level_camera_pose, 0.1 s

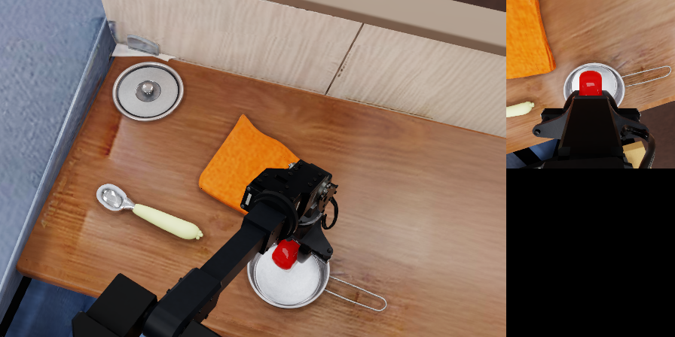R 50 784 298, -1 100 -2, 77 0 -64, 30. Camera 854, 0 89 46, 100 0 0
R512696324499600498577500436030

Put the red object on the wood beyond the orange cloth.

R513695327499600499576500435000
